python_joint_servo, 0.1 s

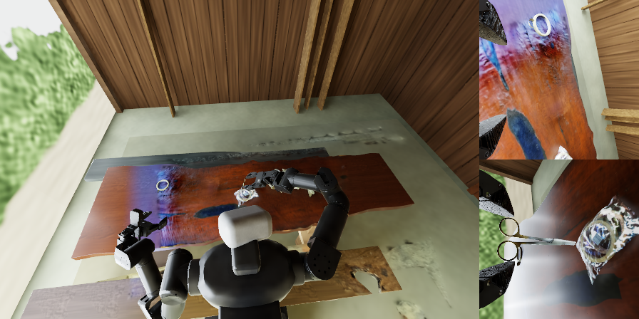R joints -103 -38 131 -87 100 0 -16, 572 -54 212, 33 70 -64, -93 36 -9, 63. L joints 12 15 45 -132 -18 54 -80, 379 449 252, 76 -29 -58, -38 -92 -3, 92. Camera -124 19 1306, 63 -4 -78, -8 -100 -2
right.servo_j([-1.791, -0.669, 2.284, -1.514, 1.753, -0.004, -0.287])
right.gripper.move(0.063)
left.servo_j([0.214, 0.267, 0.791, -2.310, -0.315, 0.935, -1.391])
left.gripper.move(0.092)

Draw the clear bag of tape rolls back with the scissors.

right.servo_j([-1.758, -0.588, 2.262, -1.335, 1.800, -0.010, -0.487])
right.gripper.move(0.023)
